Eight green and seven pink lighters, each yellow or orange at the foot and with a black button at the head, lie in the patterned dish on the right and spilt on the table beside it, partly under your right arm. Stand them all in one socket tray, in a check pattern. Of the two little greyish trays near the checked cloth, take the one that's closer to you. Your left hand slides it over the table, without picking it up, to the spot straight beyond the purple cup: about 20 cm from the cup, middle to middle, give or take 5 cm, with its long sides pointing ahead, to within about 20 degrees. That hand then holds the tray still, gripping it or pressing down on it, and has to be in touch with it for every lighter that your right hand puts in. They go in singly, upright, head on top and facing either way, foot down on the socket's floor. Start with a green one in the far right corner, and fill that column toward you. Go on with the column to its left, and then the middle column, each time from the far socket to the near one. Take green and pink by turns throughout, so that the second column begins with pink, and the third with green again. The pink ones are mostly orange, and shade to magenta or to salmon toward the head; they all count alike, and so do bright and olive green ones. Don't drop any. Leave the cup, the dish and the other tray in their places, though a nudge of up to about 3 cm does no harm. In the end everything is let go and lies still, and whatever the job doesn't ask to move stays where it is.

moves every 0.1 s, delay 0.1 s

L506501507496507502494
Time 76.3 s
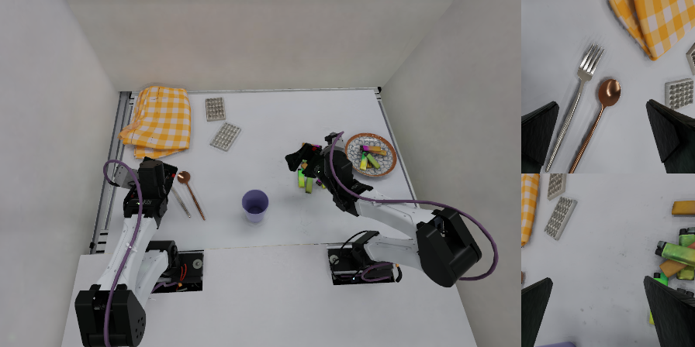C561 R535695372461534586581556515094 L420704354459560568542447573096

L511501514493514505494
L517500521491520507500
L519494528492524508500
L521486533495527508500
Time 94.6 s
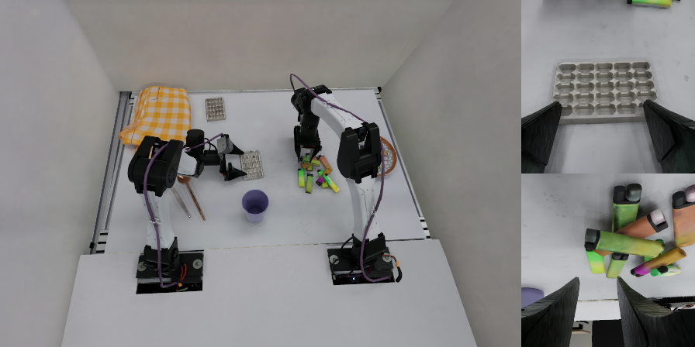C561 R544714381498598481600501495037 L489722383598518513513500401090

L498511496498498502500
L498511496497498502500
L499510496497499502500
L499510496497499502500
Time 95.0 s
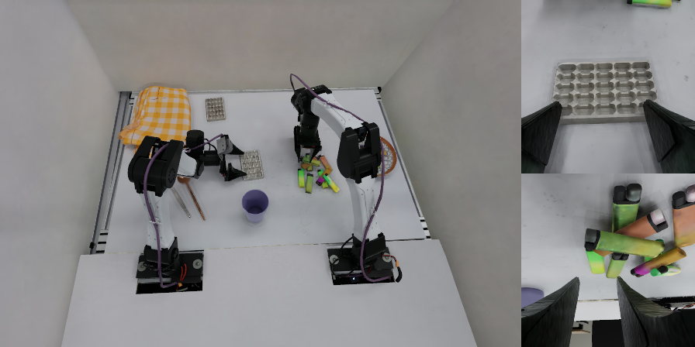C561 R544714381498598481600501495037 L489722383598517514514501401090

L498510496497499502500
R500498501501493501500 L498510496497499502500
R499496502502486502500 L499511496497499502500
R499494502503479503500 L499510496497499502500
R497492503504475503500 L498510496497499502500
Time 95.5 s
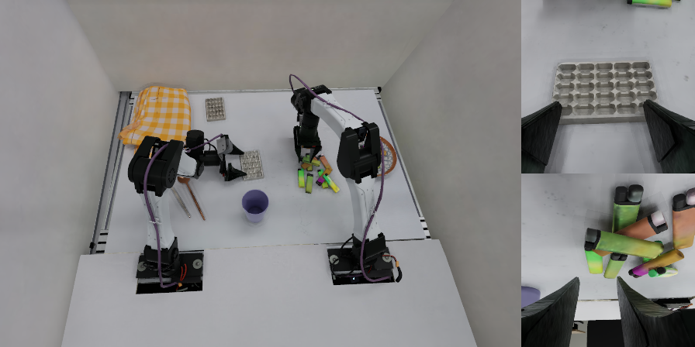C561 R544714381498598481600502500037 L489722383598517514514501401090

R497490504505473504500 L499510496497499502500
R498488507506472504500 L499510496497499502500
R499487509507471504500 L499510496497499502500
R499485510508471504500 L498510496497499502500
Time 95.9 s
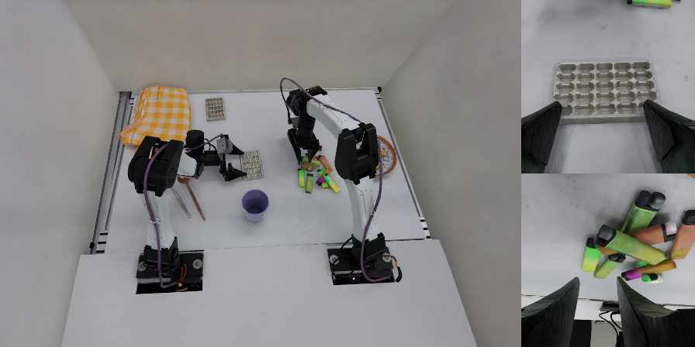C561 R543714380499598481597505524037 L489722383598517514514501401090

R499483511509471504500 L498510496497499502500
R498482512509471504500 L499510496497499502500
R497480514510471504500 L499510496497499502500
R497478515511471504500 L499510496497499502500
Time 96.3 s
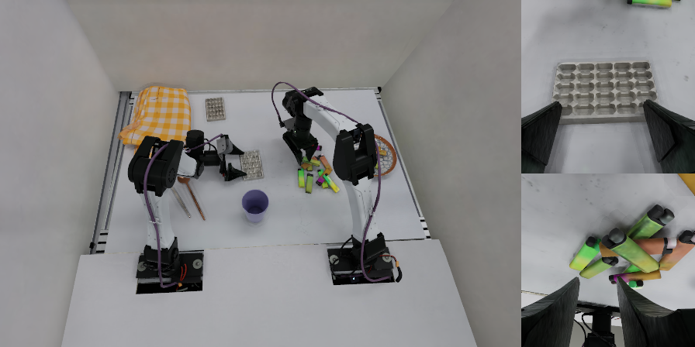C561 R542714380501598481587508548037 L489722383598517514514501401090

R496477516511471505500 L499510496497499502500
R496477516512471505500 L498510496497499502500
R495476517512471505500 L498510496497499502500
R495475517512471505500 L498510496497499502500
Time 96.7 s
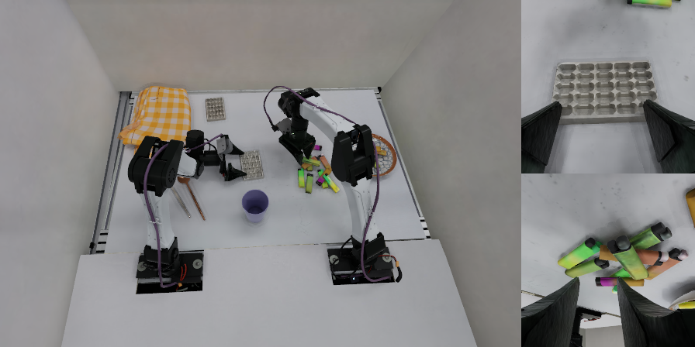C561 R542713381502599484572510569037 L489722383598517514514501401090

R495476516511471504500 L499510496497499502500
R495478515511471504500 L499510496497499502500
R495478515511471504500 L498511496497499502500
R495478515511471504500 L499510496497499502500
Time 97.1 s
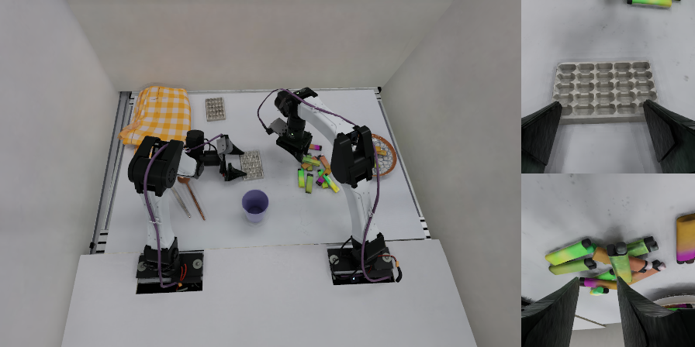C561 R540712383502599489551509586037 L489722383598517514514501401090

R497483512509479503500 L499510496497499502500
R499488509508486502500 L499510496497499502500
R500493507507493501500 L498510496497499502500
R500494506506496501500 L498510496497499502500
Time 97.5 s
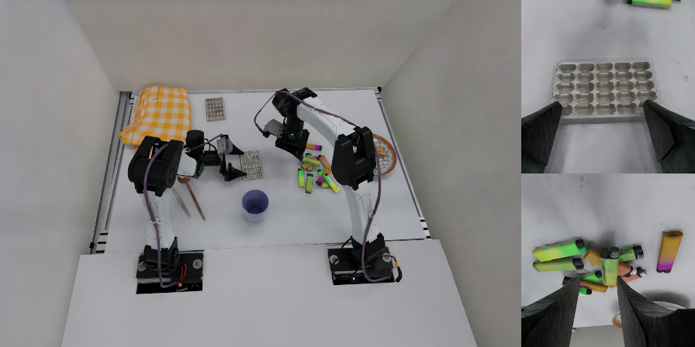C561 R539711385502600492534507594037 L489722383598517514514501401090

R498491508507497502500 L499510496497499502500
R497489508507498502500 L499510496497499502500
R498488507506498502500 L499510496497499502500
R498487506506499502500 L499510496497499502500
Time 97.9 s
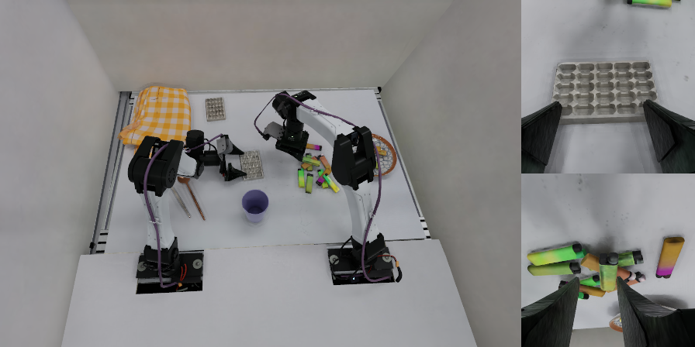C561 R539713385502600493532506594037 L489722383598517514514501401090

R498486506506499502500 L499510496497499502500
R499486505506499502500 L499510496497499502500
R499485505505499502500 L498510496497499502500
R499485505505499502500 L499510496497499502500
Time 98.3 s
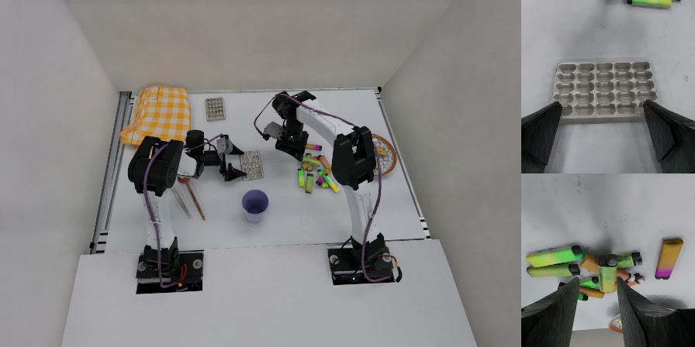C561 R539713385502600493532506595037 L489722383598517514514501401090

R499485505505499502500 L499511496497499502500
R499488505504499501500 L499510496497499502500
R499494504 L499510496497499502500
R499500502 L498510496497499502500
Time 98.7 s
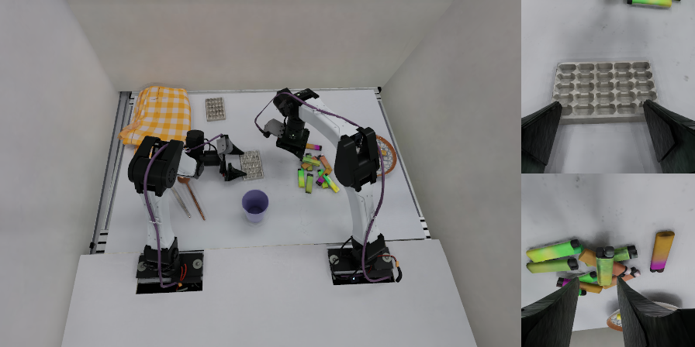C561 R539710386500600497531503595037 L489722383598517514514501401090

R499502502 L498510496497499502500
R498502502 L499510496497499502500
R498502501 L499510496497499502500
R498502501 L499510496497499502500
R499503500 L499510496497499502500
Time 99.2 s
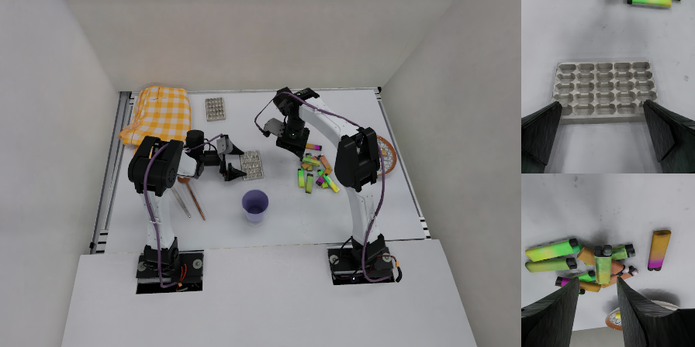C561 R539709386500600498531502595037 L489722383598517514514501401090

R500503501 L499510496497499502500
R500503500 L499510496497499502500
R501503500 L498510496497499502500
R501504499 L499510496497499502500
